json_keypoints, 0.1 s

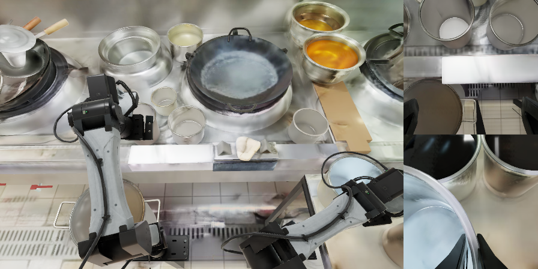R 75 -448 169, 8 -64 -77, -100 -6 -6, 11. L 276 255 308, 47 0 -88, 0 -100 0, 98. Camera -111 40 859, 56 2 -83, -1 -100 -3
{"right": {"points": [65.6, -371.3, 260.8, 90.8, -447.0, 169.9, 59.9, -448.8, 168.1]}, "left": {"points": [219.0, 255.3, 414.2, 275.7, 195.9, 308.5, 276.1, 314.1, 308.4]}}

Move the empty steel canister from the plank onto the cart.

{"right": {"points": [65.1, -374.0, 229.5, 80.0, -446.6, 134.6, 60.0, -447.4, 134.2]}, "left": {"points": [219.1, 255.3, 414.2, 275.7, 195.9, 308.6, 276.1, 314.1, 308.5]}}
